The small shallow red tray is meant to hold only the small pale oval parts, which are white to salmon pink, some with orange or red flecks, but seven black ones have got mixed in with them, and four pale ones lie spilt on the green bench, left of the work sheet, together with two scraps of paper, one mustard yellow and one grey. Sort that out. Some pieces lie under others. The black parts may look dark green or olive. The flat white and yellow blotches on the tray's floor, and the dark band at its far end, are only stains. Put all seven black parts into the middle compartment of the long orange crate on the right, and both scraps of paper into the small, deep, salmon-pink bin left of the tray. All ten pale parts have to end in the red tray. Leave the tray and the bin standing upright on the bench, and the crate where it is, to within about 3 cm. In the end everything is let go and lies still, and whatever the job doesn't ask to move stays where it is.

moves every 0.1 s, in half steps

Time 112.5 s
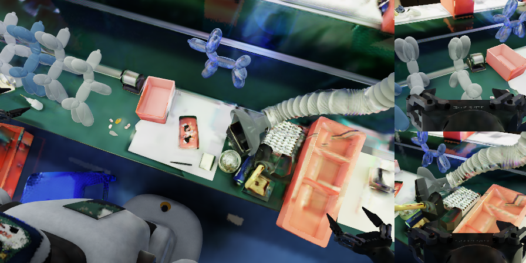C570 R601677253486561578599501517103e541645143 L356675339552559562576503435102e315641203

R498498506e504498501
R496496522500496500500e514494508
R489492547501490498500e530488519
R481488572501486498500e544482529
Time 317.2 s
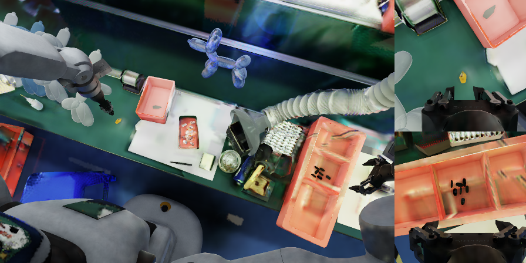C570 R634708279492599507563500578100e571592234 L411719346501600501566500425035e386563312

L500522500500500500494
L501528498
L502528501
L504528499
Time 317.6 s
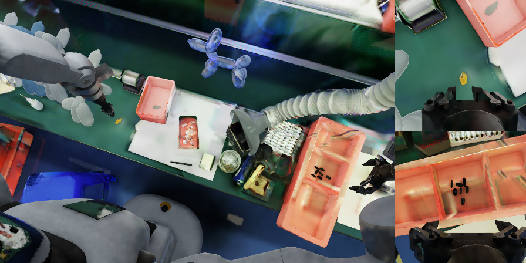C570 R634708279492599507563500578100e571592234 L411723346500600501566500425030e387565315

L504528499
L504526499
L502526501
L504526501
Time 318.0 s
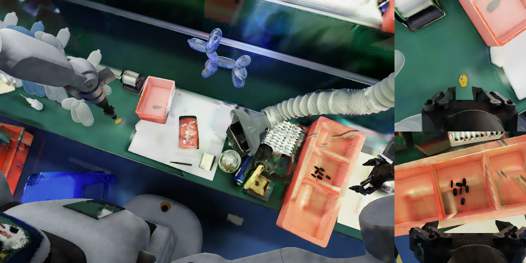C570 R634708279492599507563500578100e571592234 L411730345500600501566500425030e388570318

L504526501
L504518501
L504516501
L504516501
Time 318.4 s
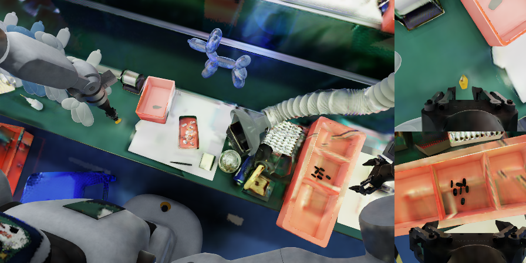C570 R634708279492599507563500578100e571592234 L411733345500600501566500425030e389573320

L502518499
L504510501
L504510501
L504512501
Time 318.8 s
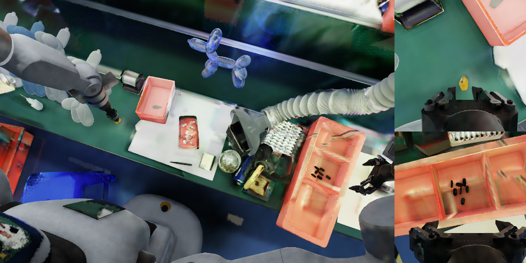C570 R634708279492599507563500578100e571592234 L411736345500600501566500425030e390575321

L502514499e491514510
L504512501e489514509
L504508501
L502508501
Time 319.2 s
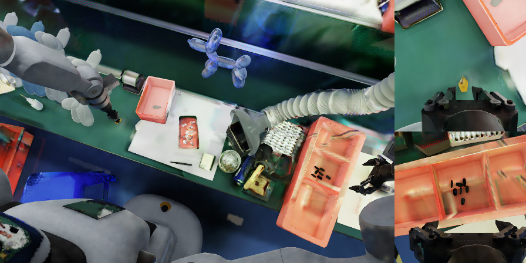C570 R634708279492599507563500578100e571592234 L411738345501600501566500425030e388577323

L502510501
L502510501
L504510501
L504510501
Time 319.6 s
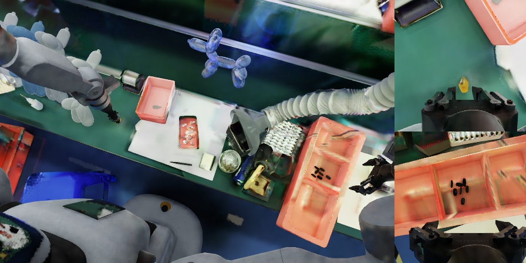C570 R634708279492599507563500578100e571592234 L411740345500600501566500425030e389578324

L504508501
L504508501
L504510501
L502512501
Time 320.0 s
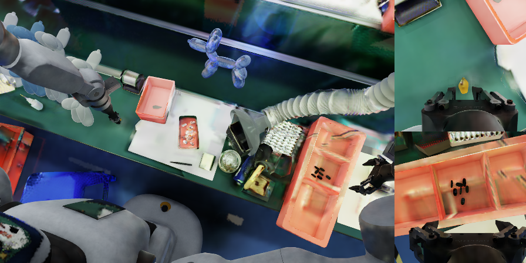C570 R634708279492599507563500578100e571592234 L411742345500600501566500425030e389580324

L503510503
L503506503
L504504501e493508504
L504504501e491508504
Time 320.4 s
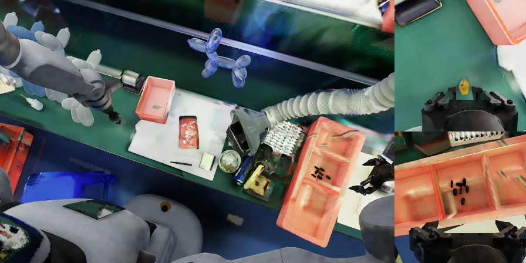C570 R634708279492599507563500578100e571592234 L411742345500600501566500425029e389580325

L502504501
L502504499
L502504499
L502504501
L502504501
L502504499
L502504499
L502504499
L502504501
L502504501
L502506499
L502506499
L502506501500500500495
L502506499500500500495
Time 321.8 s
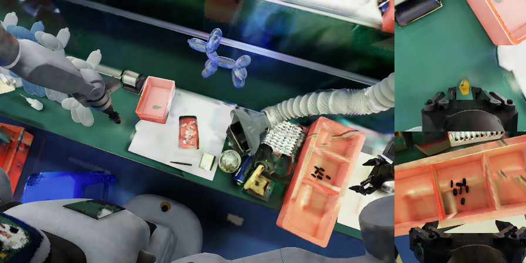C570 R634708279492599507563500578100e571592234 L411742345500600501566501425027e388581325

L502506499500500500495
L505506497500500500495
L505506497498500499495
L506504495498500499495
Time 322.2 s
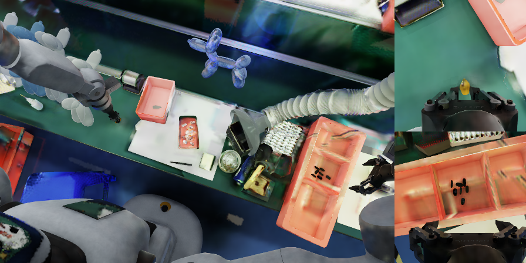C570 R634708279492599507563500578100e571592234 L411742346500600501567501425021e388581325

L506504495498500499495
L506504493498500499495
L506504493498500499495
L506502493500502500495
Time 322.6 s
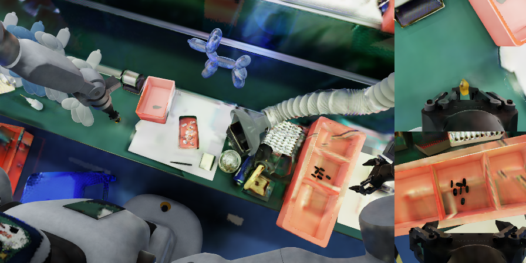C570 R634708279492599507563500578100e571592234 L411742346500600501567501425017e388581325

L506502493500502500495
L506504493498500499495
L504492493498500499508
L504480493
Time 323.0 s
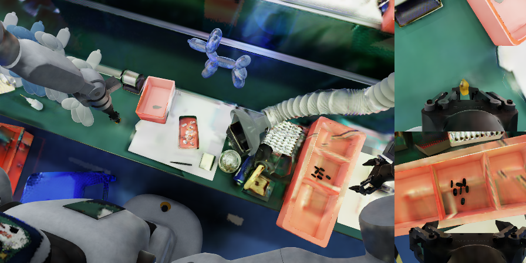C570 R634708279492599507563500578100e571592234 L411741345500600501566501425017e388580324

L503470497
L502470501
L498472499500502500500
L496472499500504500500
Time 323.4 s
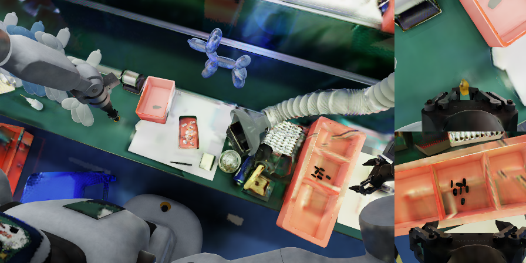C570 R634708279492599507563500578100e571592234 L412735345500600501565500424017e387575322

L494472498500508500500
L494472498500512500500
L494472498499512502500
L496472499499512502500e509474482
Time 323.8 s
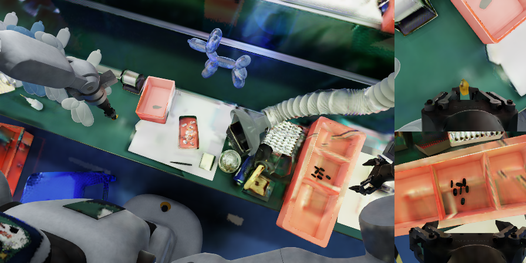C570 R634708279492599507563500578100e571592234 L411731345501600500560500420017e386571319

L496470501500512500500
L496470501502512501500
L494472498502512501500
L495472496500512500500
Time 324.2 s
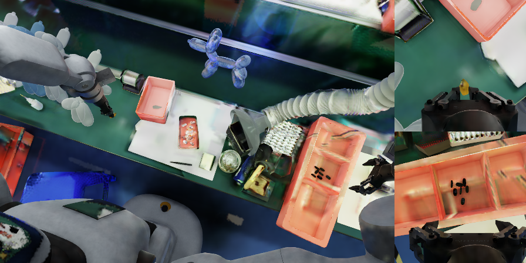C570 R634708279492599507563500578100e571592234 L411724344501600501551500414017e386566315

L494472498499512502500
L496472501499512502500e508476479
L496472499500512500500e511476478
L496470501502512501500
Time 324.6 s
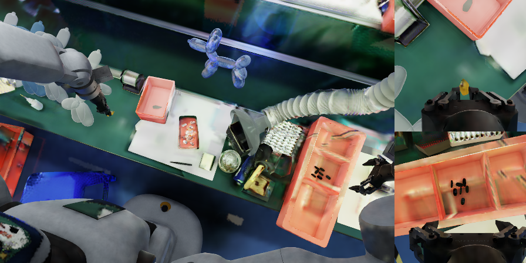C570 R634708279492599507563500578100e571592234 L411719344501600500544500410017e386562312

L494470500502512501500
L496472501500512500500
L498484501500506500500
L499494502
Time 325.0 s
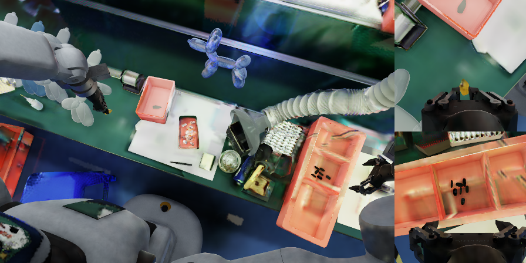C570 R634708279492599507563500578100e571592234 L410714344501600500537500407017e386559308

hold
hold
L497498503
L497498503
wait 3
L512502510500504500500e507504504
L546504534501516496500e516518517
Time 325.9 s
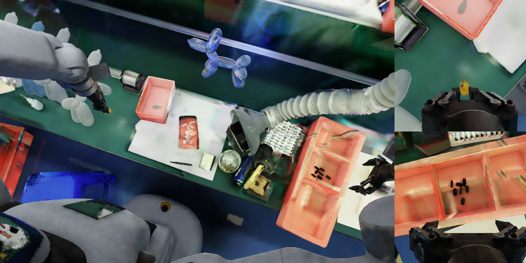C570 R634708279492599507563500578100e571592234 L412714345501600500534500406017e387560309

L591508560503532490500e525534534
L627508578504540487500e533548543
L645508582502542486500e538560548
L648506578502540486500e538566548
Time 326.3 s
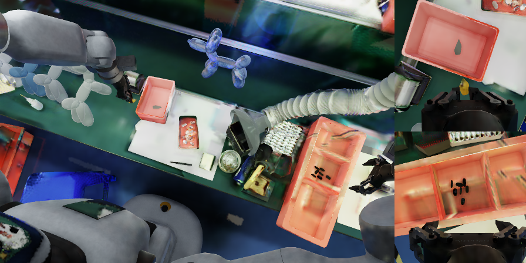C570 R634708279492599507563500578100e571592234 L432716357508600500509499400017e392568316

L633504566504534487500e534564541
L606502550503526490500e527552531
L566502530500516494500e517534520
L529500515501506496500e506514508
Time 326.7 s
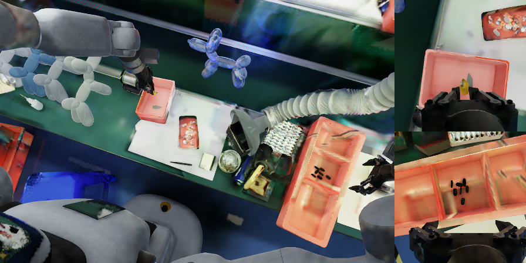C570 R634708279492599507563500578100e571592234 L453717366514599499489500401017e398578323

L507498504
L504498499
hold
hold
hold
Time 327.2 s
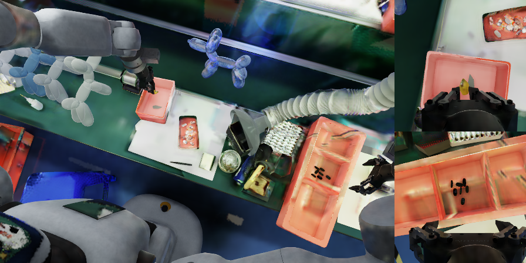C570 R634708279492599507563500578100e571592234 L454717367514599499489501401017e398578323

hold
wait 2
L500512500
L500522500
L498528499
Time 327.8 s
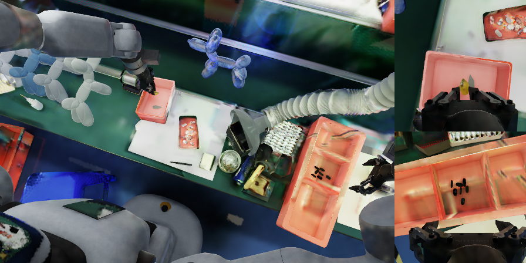C570 R634708279492599507563500578100e571592234 L454720367514599499489501401017e398580324

L500526500e490524514
L500526500e487526515
L500528500
L500516500
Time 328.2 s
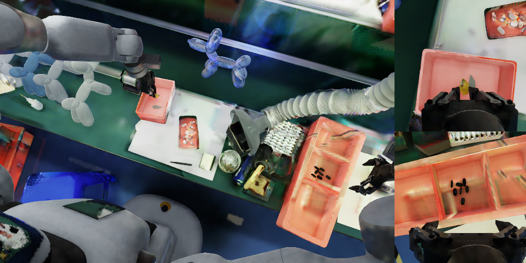C570 R634708279492599507563500578100e571592234 L454724367514599499489501401017e397584326

L502514501
L501518502
L500518500
L500516500e491518508
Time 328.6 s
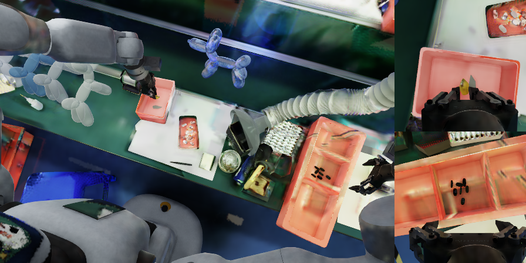C570 R634708279492599507563500578100e571592234 L454728367514599499489501401017e397587327

L501516502e491518510
L500518500
L502510501
L502510501
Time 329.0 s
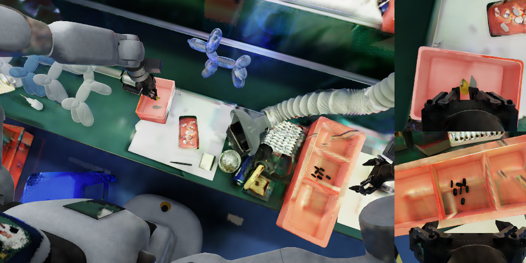C570 R634708279492599507563500578100e571592234 L454731367514599499489501401017e397589328

L502510501
L500512500
L502512501
L502510501
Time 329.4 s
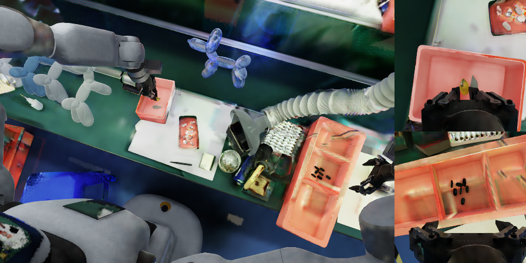C570 R634708279492599507563500578100e571592234 L454733367514599499489500401017e397591329

L502510499
L502510501
L502512499e494514505
L502510501e494514505
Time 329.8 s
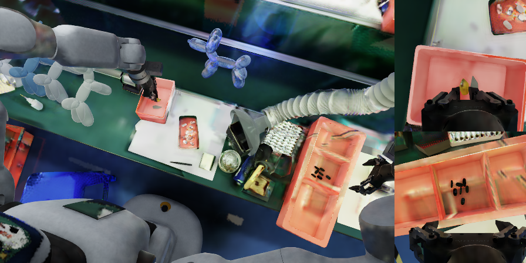C570 R634708279492599507563500578100e571592234 L454735367514599499489501401017e397593330

L500510500
L499510502
L500510500
L500510500
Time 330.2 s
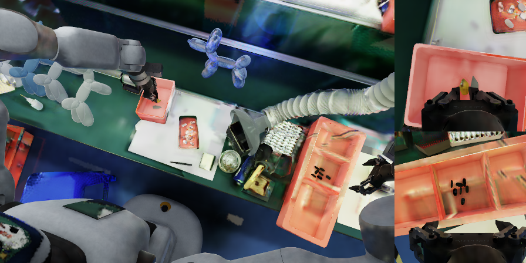C570 R634708279492599507563500578100e571592234 L454736367514599499489500401017e396594330

L502508501
L502504501500500500519
L502500501500500500519
L502500501500500500514
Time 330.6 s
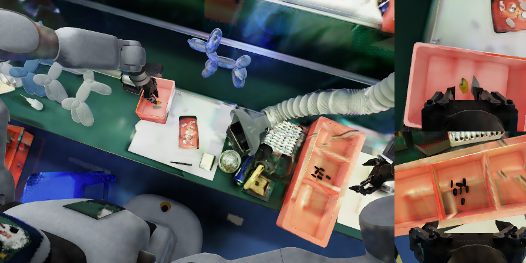C570 R634708279492599507563500578100e571592234 L454737367514599499489501401034e397595330

hold
hold
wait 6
L500488500
L500478500
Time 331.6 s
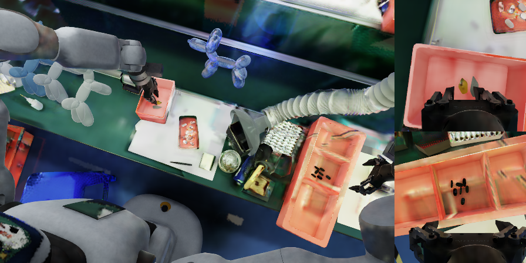C570 R634708279492599507563500578100e571592234 L454736367514599499489500401036e397594330

L499470502
L498472499
L498472501
L498472501
